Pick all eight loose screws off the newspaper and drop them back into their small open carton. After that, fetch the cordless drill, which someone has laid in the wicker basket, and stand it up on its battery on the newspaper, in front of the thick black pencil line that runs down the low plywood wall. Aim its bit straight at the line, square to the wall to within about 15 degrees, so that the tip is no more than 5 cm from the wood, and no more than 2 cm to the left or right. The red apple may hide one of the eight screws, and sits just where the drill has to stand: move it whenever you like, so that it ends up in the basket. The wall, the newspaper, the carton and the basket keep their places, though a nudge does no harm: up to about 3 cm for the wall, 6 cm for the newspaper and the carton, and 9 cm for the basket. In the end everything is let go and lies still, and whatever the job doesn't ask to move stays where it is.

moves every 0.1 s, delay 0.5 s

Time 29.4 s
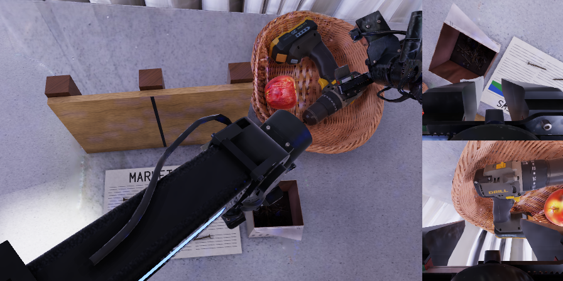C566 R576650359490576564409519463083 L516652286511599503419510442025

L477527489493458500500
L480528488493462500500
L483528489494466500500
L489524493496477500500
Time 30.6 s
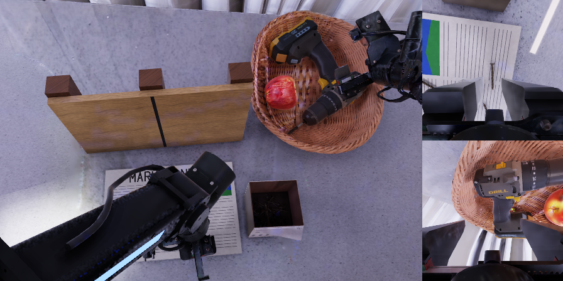C566 R576650359490576564409519463083 L497673278512599497521495402025

L498501498
L499500498
hold
hold
hold
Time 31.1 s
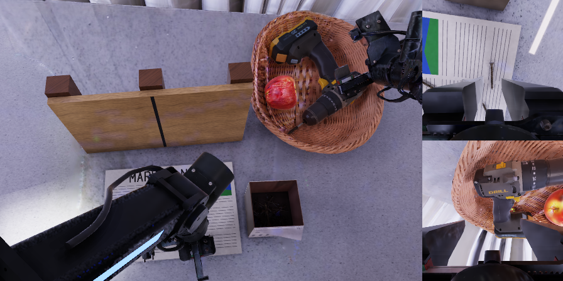C566 R576650359490576564409519463083 L496674277512599497522494403025

hold
L501503500
L501506501
L501506501
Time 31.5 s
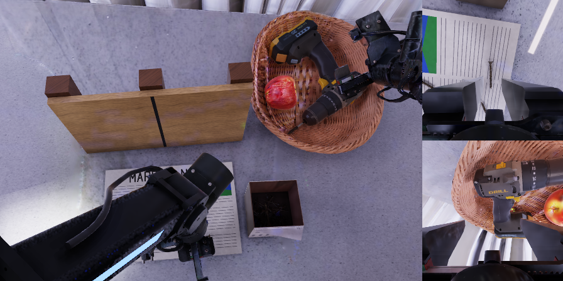C566 R576650359490576564409519463083 L496674277512599496522493403025

L501506502
L502507502
L502506501
L501507501
L501508501
L501506501
L501506501
